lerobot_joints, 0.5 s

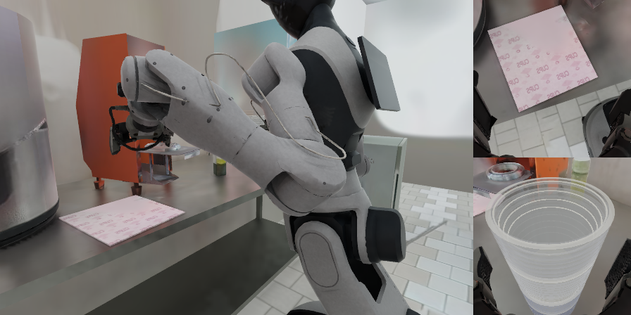R joints -95 -89 121 -135 -23 -53 68, 359 -192 238, 69 73 -6, 73 -69 1, 121. L joints 120 -66 -164 -130 -2 -41 -81, 253 450 234, 76 -29 -58, -36 -93 -2, 121. Camera -350 797 335, 63 -75 -20, -77 -64 0
{"right_j1.pos": -94.9, "right_j2.pos": -88.9, "right_j3.pos": 120.9, "right_j4.pos": -135.3, "right_j5.pos": -22.8, "right_j6.pos": -52.7, "right_j7.pos": 68.0, "right_grip.pos": 100, "left_j1.pos": 120.3, "left_j2.pos": -65.5, "left_j3.pos": -164.3, "left_j4.pos": -129.8, "left_j5.pos": -2.0, "left_j6.pos": -40.6, "left_j7.pos": -81.4, "left_grip.pos": 100}

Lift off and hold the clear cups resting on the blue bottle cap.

{"right_j1.pos": -94.8, "right_j2.pos": -88.3, "right_j3.pos": 117.8, "right_j4.pos": -134.1, "right_j5.pos": -28.0, "right_j6.pos": -52.2, "right_j7.pos": 63.5, "right_grip.pos": 78, "left_j1.pos": 120.3, "left_j2.pos": -65.5, "left_j3.pos": -164.3, "left_j4.pos": -129.8, "left_j5.pos": -2.0, "left_j6.pos": -40.6, "left_j7.pos": -81.4, "left_grip.pos": 100}
